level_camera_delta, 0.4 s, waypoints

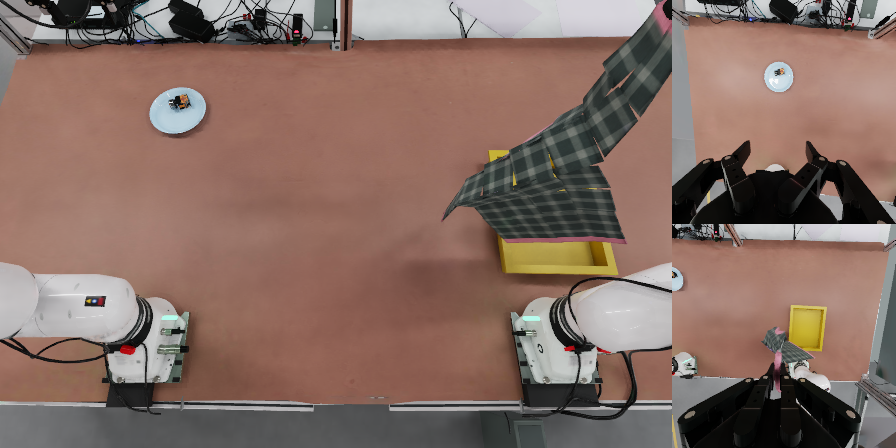R 402 314 394, -1 100 0, 100 1 3, 12. L -470 519 608, -2 100 -3, 100 2 9, 89. Camera 1038, -1 93 36, 100 1 0

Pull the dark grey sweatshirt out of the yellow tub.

R502501503500502499488
